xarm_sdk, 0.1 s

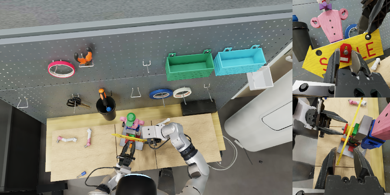R 266 5 235, -14 70 -70, 98 18 -2, 31. L 246 65 207, 89 -28 37, -9 -89 -44, 24. Camera 75 -10 1257, 36 2 -93, 8 -100 1
right.set_servo_cartesian([265.7, 5.3, 235.2, -178.7, -45.3, 99.6])
right.set_gripper_position(318)
left.set_servo_cartesian([245.7, 64.9, 207.1, -50.5, -54.9, -141.3])
left.set_gripper_position(244)

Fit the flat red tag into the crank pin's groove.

right.set_servo_cartesian([265.6, 5.2, 235.1, -178.6, -45.3, 99.6])
right.set_gripper_position(307)
left.set_servo_cartesian([246.0, 67.6, 198.6, -50.1, -54.7, -141.5])
left.set_gripper_position(183)
